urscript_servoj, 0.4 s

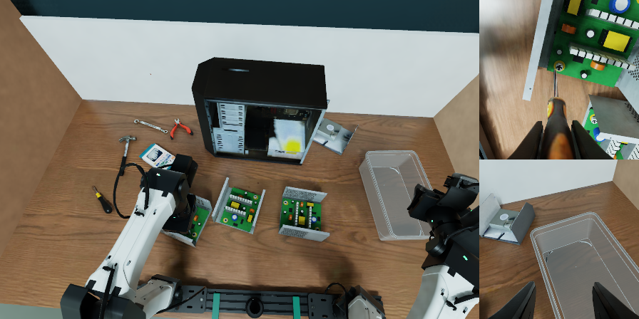R joints -41 55 52 -28 -23 -11, 274 -409 286, 85 -23 -47, -28 -96 -5, 39. L joints -10 77 64 -81 -1 -95, 193 220 163, -5 4 -100, 100 -7 -5, 19. Camera 6 48 870, 50 3 -87, 6 -100 0
servoj([-0.7188, 0.9537, 0.9037, -0.4939, -0.4057, -0.1857]) # right
rq_move(148) # right
servoj([-0.1826, 1.3380, 1.1110, -1.4085, -0.0168, -1.6595]) # left
rq_move(202) # left

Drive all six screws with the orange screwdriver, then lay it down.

rq_move(146) # right
servoj([-0.1659, 1.3186, 1.1090, -1.3942, 0.0083, -1.6655]) # left
rq_move(255) # left
